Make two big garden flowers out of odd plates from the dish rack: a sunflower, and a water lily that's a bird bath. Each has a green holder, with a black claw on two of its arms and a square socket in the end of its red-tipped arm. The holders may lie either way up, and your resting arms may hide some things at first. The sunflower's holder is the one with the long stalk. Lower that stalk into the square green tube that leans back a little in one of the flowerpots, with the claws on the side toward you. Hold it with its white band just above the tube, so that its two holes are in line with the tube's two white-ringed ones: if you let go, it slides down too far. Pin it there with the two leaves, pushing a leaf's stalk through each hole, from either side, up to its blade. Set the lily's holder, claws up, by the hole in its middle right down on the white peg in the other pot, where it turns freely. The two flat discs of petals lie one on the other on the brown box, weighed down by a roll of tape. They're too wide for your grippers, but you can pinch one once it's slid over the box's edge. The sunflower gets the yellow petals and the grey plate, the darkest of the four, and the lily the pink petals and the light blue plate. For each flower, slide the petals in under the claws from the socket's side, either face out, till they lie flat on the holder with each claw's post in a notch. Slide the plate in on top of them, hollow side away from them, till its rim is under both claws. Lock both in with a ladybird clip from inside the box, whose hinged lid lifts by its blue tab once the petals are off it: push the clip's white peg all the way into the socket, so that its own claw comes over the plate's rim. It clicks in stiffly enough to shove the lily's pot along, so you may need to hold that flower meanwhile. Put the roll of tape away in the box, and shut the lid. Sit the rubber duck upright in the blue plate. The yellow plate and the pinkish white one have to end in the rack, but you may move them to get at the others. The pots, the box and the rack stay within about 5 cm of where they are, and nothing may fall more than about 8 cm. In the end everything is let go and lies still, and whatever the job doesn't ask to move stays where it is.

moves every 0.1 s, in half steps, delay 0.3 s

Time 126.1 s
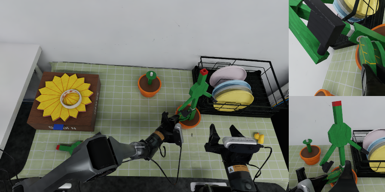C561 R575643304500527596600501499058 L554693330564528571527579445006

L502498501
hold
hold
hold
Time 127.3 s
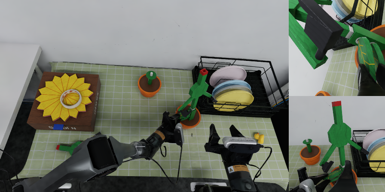C561 R575643304500527596600501499058 L552695329565529570524580445019

L432484492471506517509
L433490494465506524512
L425496488463506529508
L411502476462506533512
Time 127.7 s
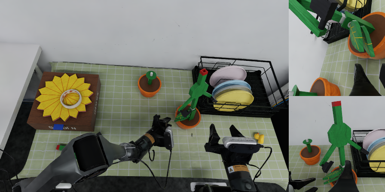C561 R575643304500527596600501499058 L541693324565540565517576437030

L402504472462506535509
L397492474469502531512
L396478480476500527508
L376494462470500535512
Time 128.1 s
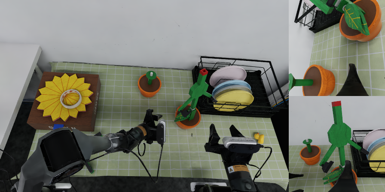C561 R575643304500527596600501499058 L529691322559562552501563422046

L356514443460500547508
L350524435460500549512
L353522438465496546509
L364516445471492540512
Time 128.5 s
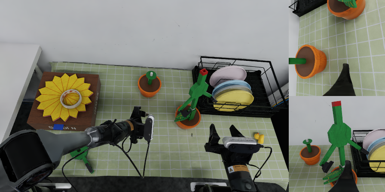C561 R575643304500527596600501499058 L511687318546579540490549414061

L373514449473490538508
L350524443473486547511
L327534435468484556508
L329556435470482558511
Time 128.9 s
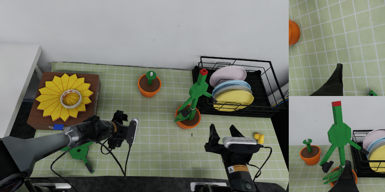C561 R575643304500527596600501499058 L489689309525593526481531407076

L344572441472482557508
L372572451479484548512
L390568456482486545508
L421550464487490532500
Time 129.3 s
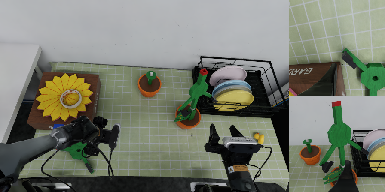C561 R575643304500527596600501499058 L464695301494599513482512402091

L441534472490494522500
L465520478492496512500
L477512484494496507500
L483508485495496505500
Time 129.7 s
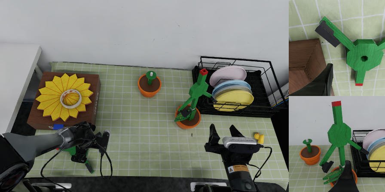C561 R575643304500527596600501499058 L451704297476597506485503401098

L485508486495496505500
L486508484495496505500
L488508484495496505500
L489506487
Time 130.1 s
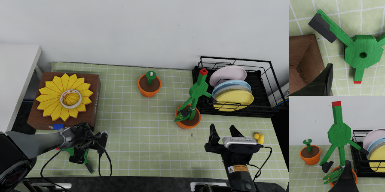C561 R575643304500527596600501499058 L450704297474597505486502401098

L492504490
L493502494
L497500497
hold
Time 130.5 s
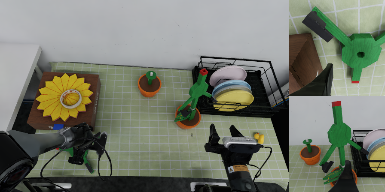C561 R575643304500527596600501499058 L448705296473596504487500401098

hold
hold
hold
L491534502
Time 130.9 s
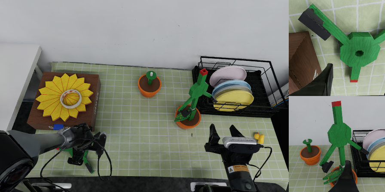C561 R575643304500527596600501499058 L448705295472596503487499401098

L481568503502498501500
L478586504
L485584510505502495500
L495560511506502493500
L499538510504502493500
L504518507503502495500
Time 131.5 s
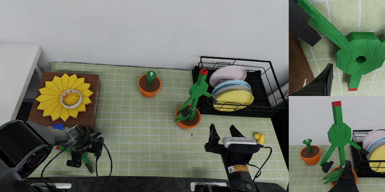C561 R575643304500527596600501499058 L443717294470595501489498401098

L507508506
L509504505
L509504505
L509504505
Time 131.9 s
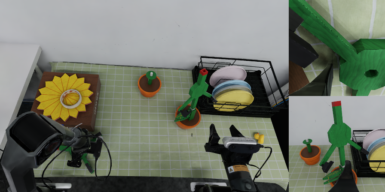C561 R575643304500527596600501499058 L442722295470595503490500401098

L509502505502504494500
L508502502
L504500501
hold
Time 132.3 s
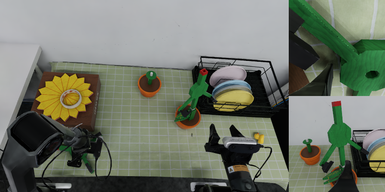C561 R575643304500527596600501499058 L443722296471596503489500401098

hold
hold
L500498500500500500463
L499498502500500500463
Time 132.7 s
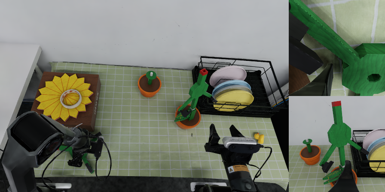C561 R575643304500527596600501499058 L443722296473596504488500401098

L499500502500500500478
L501498502500500500487
L502498501500500500486
L500500500500500500486
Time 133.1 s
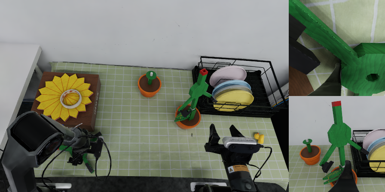C561 R575643304500527596600501499058 L443722296473596504488500401076

hold
hold
hold
hold
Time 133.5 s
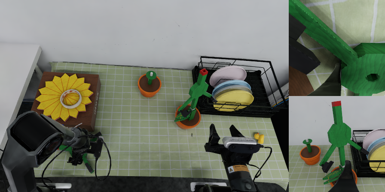C561 R575643304500527596600501499058 L443722296473596504488500401076

L514472487502490501490
L527444476502480501490
L553454450504462501490
L573480430503446503490
L591498460505432503490
L598502497508426502490
L592502535503428503490
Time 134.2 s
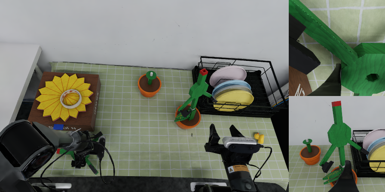C561 R575643304500527596600501499058 L450716289472596501505502400076

L584502558501434502490
L578500579498438501490
L572500594494436498490
L561500595492440498490
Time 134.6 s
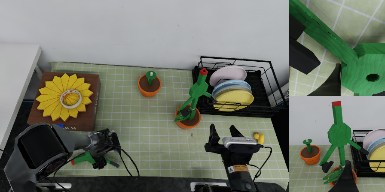C561 R575643304500527596600501499058 L467716293474596494542506409076

L554502591491444495490
L532518558492462498490
L517532529494478500490
L506532510495490503490
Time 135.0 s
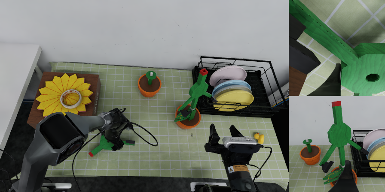C561 R575643304500527596600501499058 L478717309480597484570503428076

L505524503496494501490
L505512503
L505504503
L505502505
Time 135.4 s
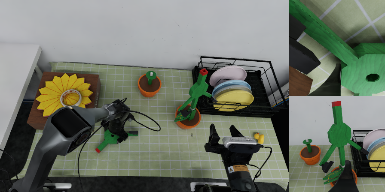C561 R575643304500527596600501499058 L480722313481596479576501435076

L505502505
L505500505
L505500505
L505500505
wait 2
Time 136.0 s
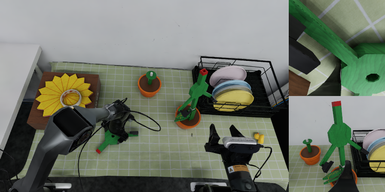C561 R575643304500527596600501499058 L480722313482596479576500435076

hold
hold
L499500498499500502514
hold
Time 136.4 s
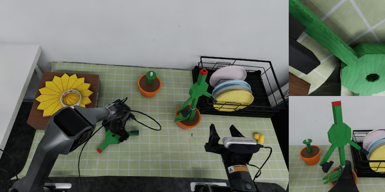C561 R575643304500527596600501499058 L481722314482596479577500436076

L499500498500500500515
L499500498500500500506
L490496489518502486500
L483490479534502474500
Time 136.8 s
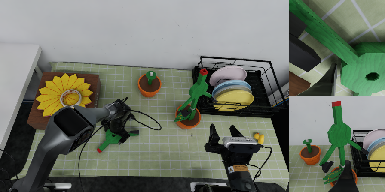C561 R575643304500527596600501499058 L481722314482596479577500436091

L485490479545500464500
L489494487545500463500
L480500474540502467495
L468504458532502473495
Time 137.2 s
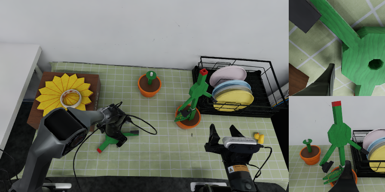C561 R575643304500527596600501499058 L477721309491599490578500437093

L482500474542504468494
L506492500555504457500
L512490509558504455483
L507488504552504460485
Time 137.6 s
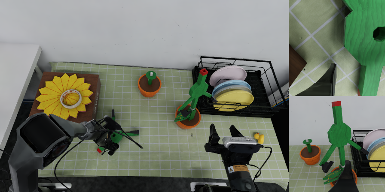C561 R575643304500527596600501499058 L471722303507599508578500438088

L499496496542504468472
L497502487535504470478
L500500492524502480490
L505492495514502487500
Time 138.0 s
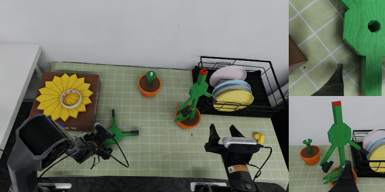C561 R575643304500527596600501499058 L471722303527590535578501437060

L507492498506504493500
L505494495
L503496495
L502496494
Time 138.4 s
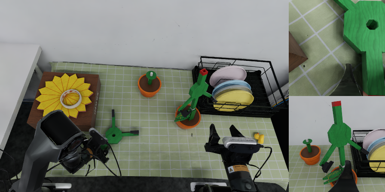C561 R575643304500527596600501499058 L471722303534583544578501437051

L501498496
hold
hold
hold
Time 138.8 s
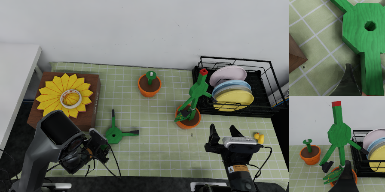C561 R575643304500527596600501499058 L471722302535583544577500437051

hold
hold
L500500500500500500460
L500500500500500500460
L500500500500500500473
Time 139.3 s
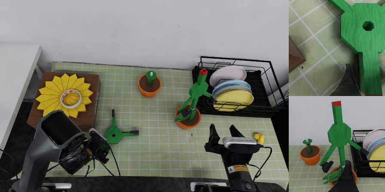C561 R575643304500527596600501499058 L471722302536583544577500436051

L500500500500500500489
L500500500500500500489
L500500500500500500488
hold
